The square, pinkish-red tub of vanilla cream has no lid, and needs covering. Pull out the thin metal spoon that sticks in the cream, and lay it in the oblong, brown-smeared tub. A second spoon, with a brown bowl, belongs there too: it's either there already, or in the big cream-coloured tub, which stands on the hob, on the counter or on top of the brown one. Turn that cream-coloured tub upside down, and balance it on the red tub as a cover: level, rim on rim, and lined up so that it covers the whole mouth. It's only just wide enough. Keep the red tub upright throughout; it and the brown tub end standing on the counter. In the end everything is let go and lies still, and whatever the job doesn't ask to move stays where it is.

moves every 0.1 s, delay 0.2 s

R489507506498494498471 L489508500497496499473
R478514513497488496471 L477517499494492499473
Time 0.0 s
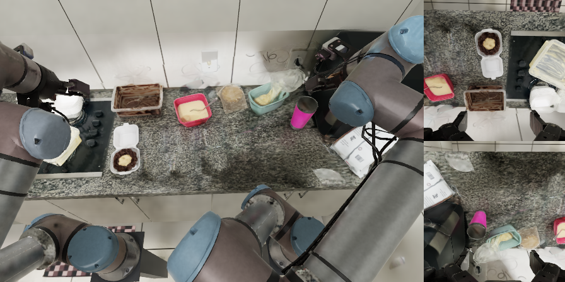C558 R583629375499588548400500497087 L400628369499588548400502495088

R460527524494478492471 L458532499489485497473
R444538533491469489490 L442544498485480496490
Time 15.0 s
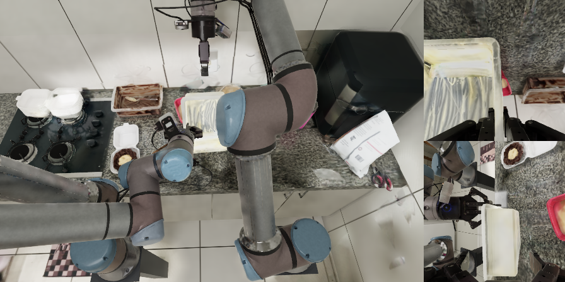C558 R495641401502581441497559581087 L476678379497558581400500496013

hold
hold
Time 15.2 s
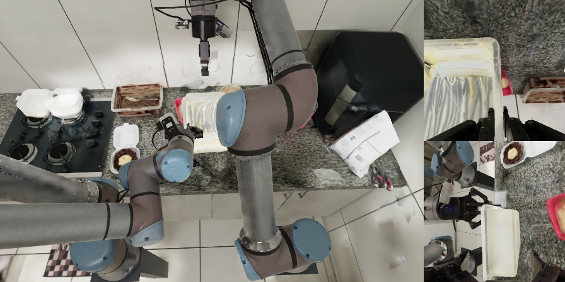C558 R496641401502581441498559581087 L477678379498558582400500497013

hold
hold
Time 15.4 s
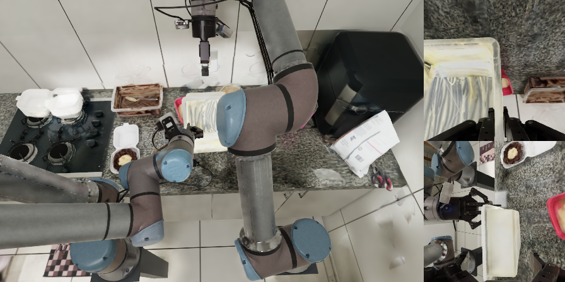C558 R496641401502581441498559581087 L477678379498558582400500497013

R499509495500499500500
R499518489499498500500
R499526483499497499500
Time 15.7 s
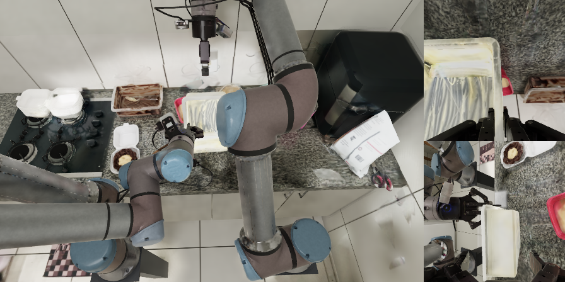C558 R496641401502581441498559581087 L477678379498558582400500497013

R499532478499497499500
R500534476
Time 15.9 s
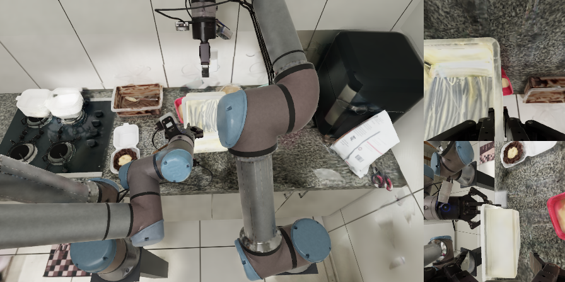C558 R496643400502581441498559581087 L477678379498558582400500497013

R500533476
R500530478
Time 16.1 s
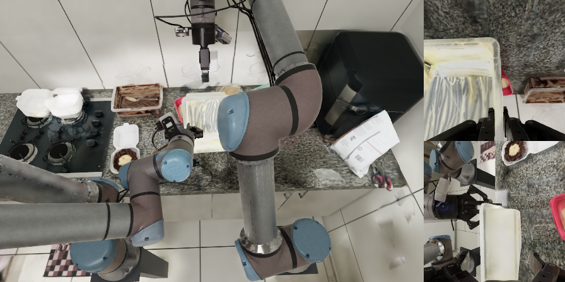C558 R496646398503581441497559581087 L477678379498558582400500497013

R500526480
R500522483
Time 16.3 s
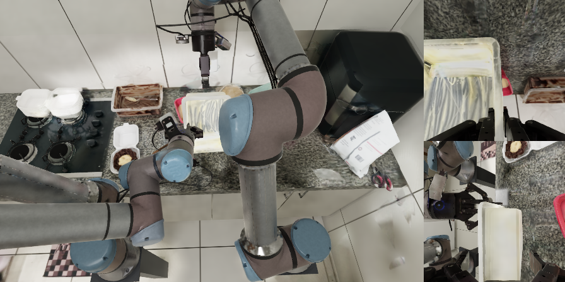C558 R496650395504580441496559580087 L477678379498558582400500497013

R500519485
R500513489500500500460
